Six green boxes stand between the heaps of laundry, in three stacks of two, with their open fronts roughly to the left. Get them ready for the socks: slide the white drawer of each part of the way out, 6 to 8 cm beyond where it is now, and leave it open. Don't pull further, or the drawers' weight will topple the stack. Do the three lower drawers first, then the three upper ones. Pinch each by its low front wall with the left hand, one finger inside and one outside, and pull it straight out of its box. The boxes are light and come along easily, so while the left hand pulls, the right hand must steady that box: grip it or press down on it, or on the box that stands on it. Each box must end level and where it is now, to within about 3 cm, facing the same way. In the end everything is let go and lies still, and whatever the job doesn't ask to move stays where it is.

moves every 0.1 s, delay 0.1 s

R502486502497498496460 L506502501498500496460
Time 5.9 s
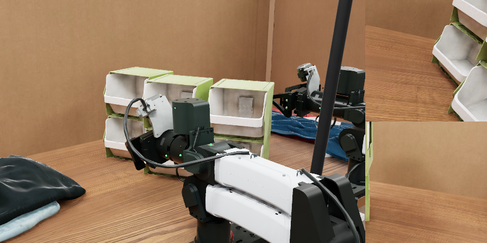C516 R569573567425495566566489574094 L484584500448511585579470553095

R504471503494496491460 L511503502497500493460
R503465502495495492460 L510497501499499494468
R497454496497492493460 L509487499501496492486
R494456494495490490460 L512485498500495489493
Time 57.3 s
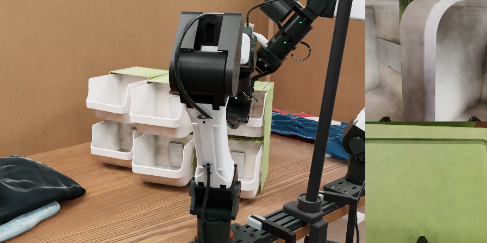C516 R544560547438576520530499595000 L537581525509573568519432571044

R501519497498500493500 L498515496497501501494
R502519497498500493500 L498514496497501501494
R502519497498500493500 L498514496497501501494
R502519497498500493500 L498514496497501501494
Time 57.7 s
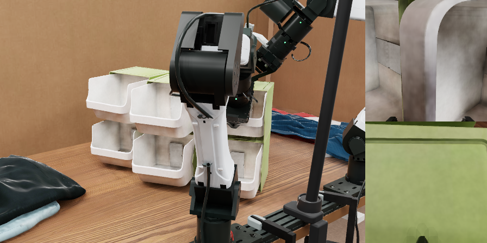C516 R544560547438576520530499595000 L537581525509573568519432571037

R501519497498500493500 L498511497498501501494
R501519497498500493500 L499506498499501501494
R502519497498500493500 L499503499499501500494
R502519497498500493500 L500501500500501500494
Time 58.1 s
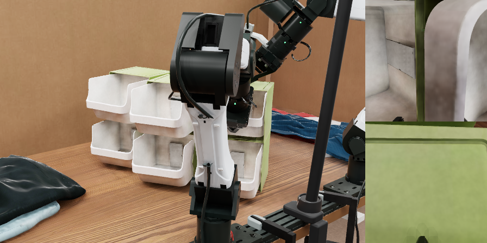C516 R544560547438576520530499595000 L536584524509575566520434572030

R501519497498500493500 L500501500500500500494
R501519497498500493500 L500501500500500500494
R502519497498500493500 L500501499499500500494
R502519497498500493500 L500502498499500500494
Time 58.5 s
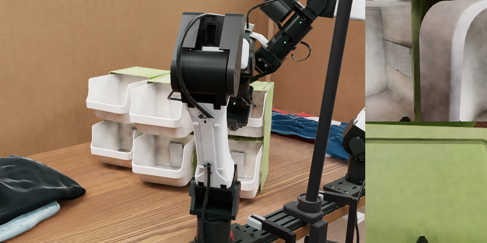C516 R544560547438576520530499595000 L536584524509574567520433572023

R501519497498500493500 L500502498499500500494
R501519497498500493500 L500502498499500500494
R502519497498500493500 L500502498499500500494
R502519497498500493500 L500502498499500500494
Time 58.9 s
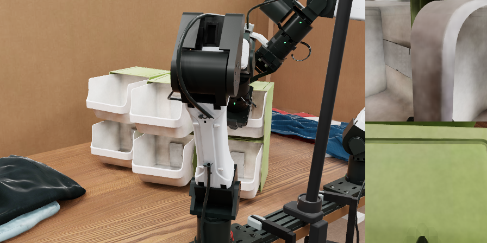C516 R544560547438576520530499595000 L536584524509574567520433571016

R501519497498500493500 L500502499499500500494
R501519497498500493500 L500502499499500500495
R502519497498500493500 L500502499499500500507
R502519497498500493500 L497502491
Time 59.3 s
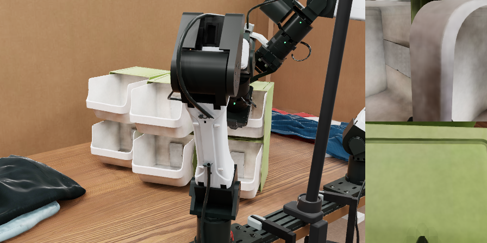C516 R544560547438576520530499595000 L536584524509574567520433572016

R501519497498500493500 L495501484
R501519497498500493500 L492501476
R502519498498500493500 L490501472
R502519497498500493500 L491501474
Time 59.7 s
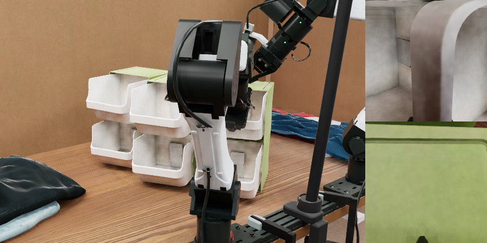C516 R544560547438576520530499595000 L534584518509574566520434572016

R501519497498500493500 L492501478
R501519497498500493500 L495499486
R502519497498500493500 L496499490
R502519497498500493500 L497499494
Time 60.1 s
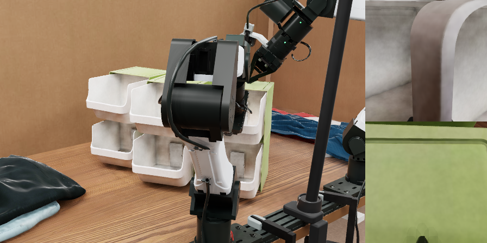C516 R544560547438576520530499595000 L532584510508574566520434572016

R502519498498500493500 L498499496
R501519497498500493500 L498499498
R501519497498500493500 L499499499
R502519498498500493500 L499499499501500500537
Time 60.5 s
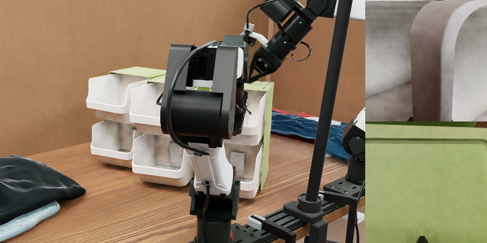C516 R544560547438576520530499595000 L531584509509574566520433572016

R502519497498500493500 L499499500501500500537
R502519497498500493500 L499496502502500500519
R501519497498500493500 L500492504503500500500
R501519497498500493500 L500492504503500500500
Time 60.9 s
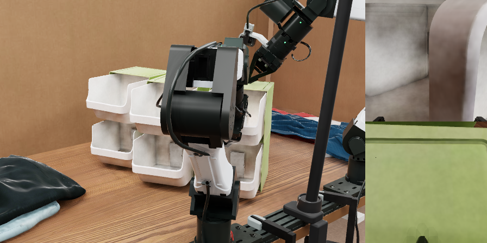C516 R544560547438576520530499595000 L531586508509576565520435573051

R502519497498500493500 L500492504503500500500
R501499499498500493500 L499481501503500500500
R500478500498500493500 L498470497503500500500
R503465499499500495540 L496452491504500500500
R504454499501500502540 L495440488505500499500
R509451497502500507540 L493447484506500499540
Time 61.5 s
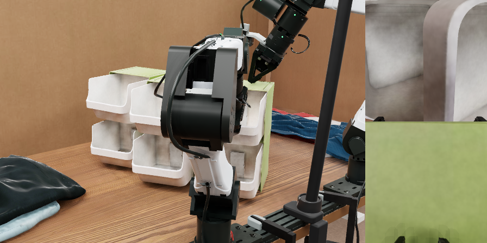C516 R547558546450585516530499595030 L530579504508577563521437575051

R513452495503500509540 L493459480506500499540
R510464496503500508540 L495473483504501499523
R504469498503500508523 L498479491504501499505
R501474499503500507509 L499482496503501499500
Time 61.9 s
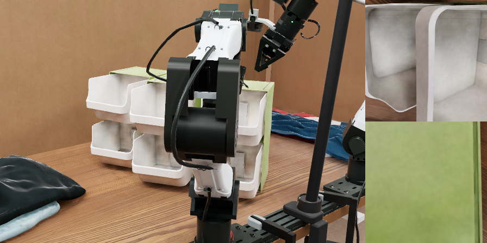C516 R551550545449585517530499595089 L527568498507575565520435573092

R501477499503500507500 L500485495
R501478499502501507500 L499484495503501499500
R501477499502500507500 L500484495503501499500
R500477500502500507500 L500486497503501499500
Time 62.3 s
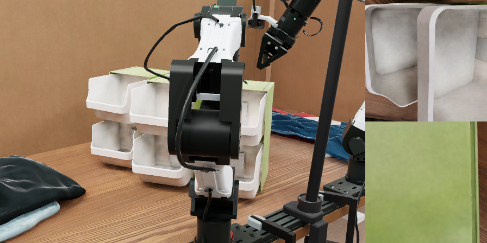C516 R552549545449585517530499595093 L526567496508576565520435573092

R498478500503500507500 L501487499503501499500
R498481500503500507500 L501489500503500499500
R498482500503500507500 L501489500503500499500
R498482500502500507500 L501490500503500499500
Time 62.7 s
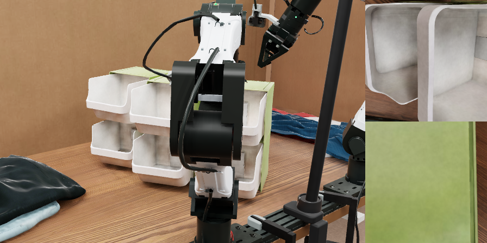C516 R553548545449584517530499595093 L526566495508576565520435573092

R498482500502500507500 L501490500503500499500
R498484500502500506500 L501492500
R498489500502500504500 L501495500
R498494500 L501498500
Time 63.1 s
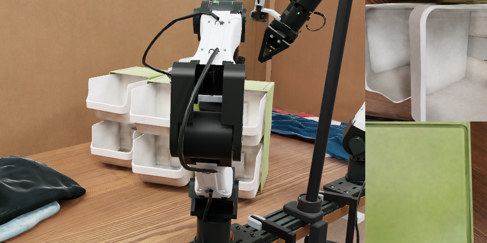C516 R553544545445582518530499595093 L526563495508574567520433572092

R498498500
hold
hold
hold
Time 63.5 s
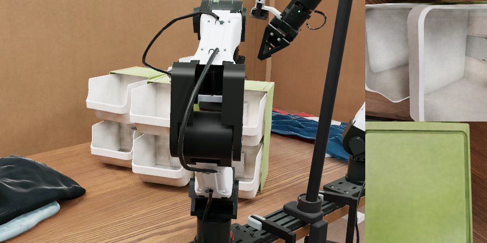C516 R553543544444581518529499596093 L526563495508574567520433571092

hold
hold
hold
hold
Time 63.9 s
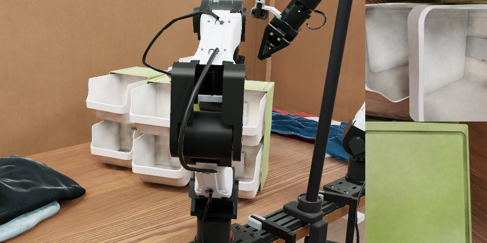C516 R553543545444581519530498595093 L526563495508574567519433572092

hold
hold
hold
hold
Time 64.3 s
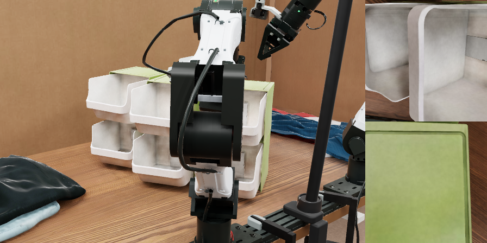C516 R552543545444581519530499595093 L526563495508574567519433572092

hold
hold
hold
hold
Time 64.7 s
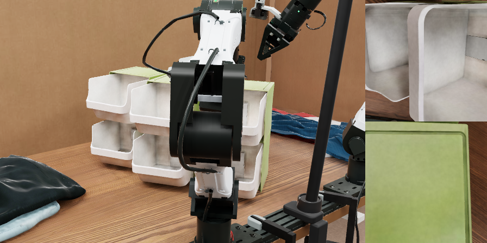C516 R552543545444581519530499595093 L526563495508574567519433572092

done
